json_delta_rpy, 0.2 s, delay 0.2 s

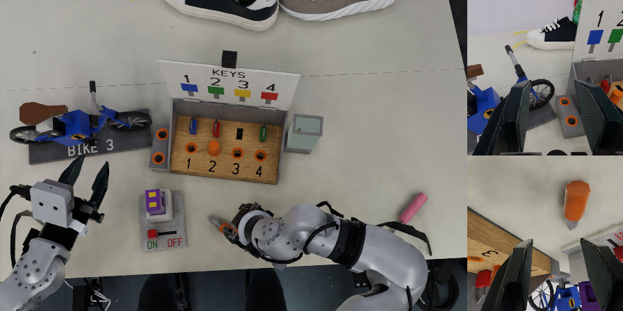R 225 -51 59, 29 35 -89, -77 64 0, 40. L 298 166 205, 93 -30 -20, -31 -95 0, 36. Camera 133 -46 835, 27 -1 -96, -3 -100 0

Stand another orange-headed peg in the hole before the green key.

{"right": {"position": {"x": -6.3, "y": -0.3, "z": -2.8}, "rotation": {"roll": -0.2, "pitch": 0.3, "yaw": 0.6}, "grip": 0.52}, "left": {"grip": 0.44}}
